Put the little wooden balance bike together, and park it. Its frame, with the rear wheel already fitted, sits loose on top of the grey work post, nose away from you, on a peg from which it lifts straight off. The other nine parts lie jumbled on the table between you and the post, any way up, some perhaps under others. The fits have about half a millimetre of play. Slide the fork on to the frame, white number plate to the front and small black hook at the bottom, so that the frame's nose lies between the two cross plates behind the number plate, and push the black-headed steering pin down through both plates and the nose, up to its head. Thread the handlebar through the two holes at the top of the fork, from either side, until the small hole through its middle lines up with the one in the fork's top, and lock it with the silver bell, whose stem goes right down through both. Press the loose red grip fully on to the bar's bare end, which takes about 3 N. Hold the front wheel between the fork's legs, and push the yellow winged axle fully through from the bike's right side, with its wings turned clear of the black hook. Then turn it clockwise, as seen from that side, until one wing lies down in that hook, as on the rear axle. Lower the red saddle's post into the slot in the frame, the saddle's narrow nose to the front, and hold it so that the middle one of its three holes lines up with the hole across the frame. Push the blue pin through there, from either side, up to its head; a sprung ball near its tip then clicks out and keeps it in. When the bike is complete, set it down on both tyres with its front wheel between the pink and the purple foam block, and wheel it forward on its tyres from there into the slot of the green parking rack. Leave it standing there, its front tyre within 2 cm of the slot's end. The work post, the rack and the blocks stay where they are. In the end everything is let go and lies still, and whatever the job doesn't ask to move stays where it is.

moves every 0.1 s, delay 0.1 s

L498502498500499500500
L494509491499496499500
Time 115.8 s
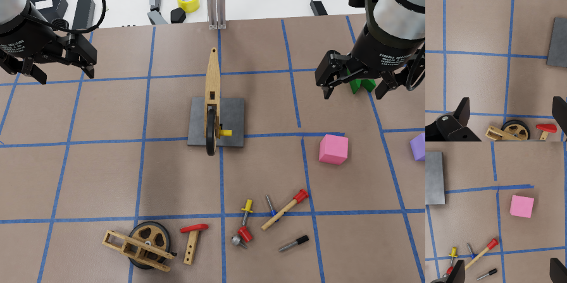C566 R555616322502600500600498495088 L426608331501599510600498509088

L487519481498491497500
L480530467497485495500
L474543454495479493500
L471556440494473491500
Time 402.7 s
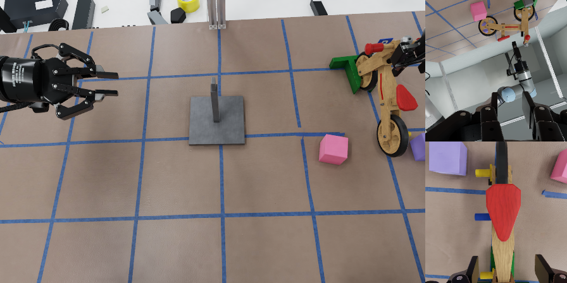C566 R610650361500600504401501490062 L449607327597524508500467594030

hold
hold
hold
hold
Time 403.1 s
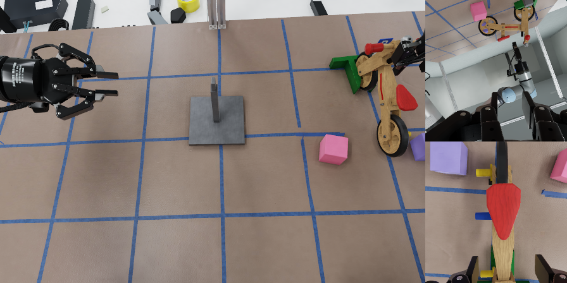C566 R610649362500600504401501490062 L449607327597524508500467594030

hold
hold
hold
hold
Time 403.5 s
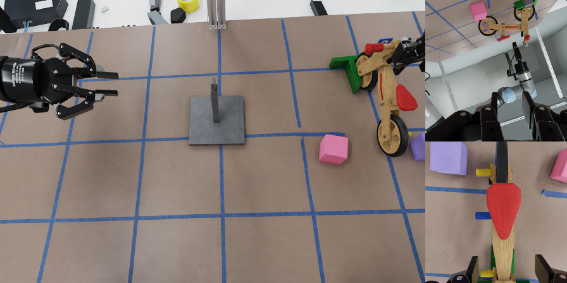C566 R610649362500600504401501490062 L449607327597524508500467594030

hold
hold
hold
hold
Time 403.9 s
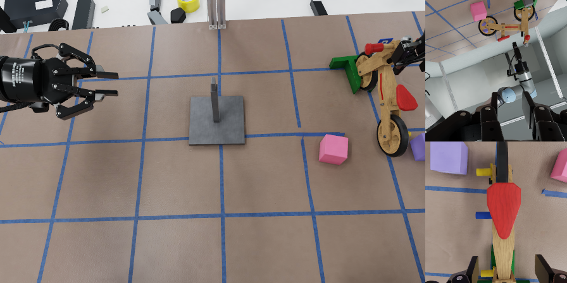C566 R610649362500600504401501490062 L449607327597524508500467594030

hold
hold
hold
hold
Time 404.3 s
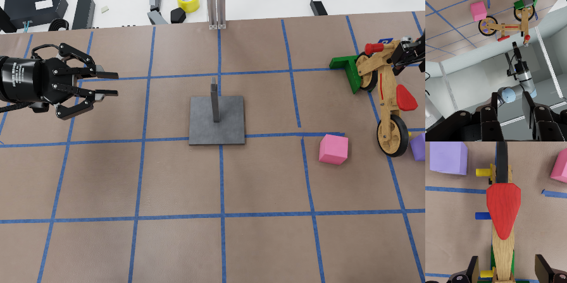C566 R610649362500600504401501490062 L449607327597524508500467594030

done
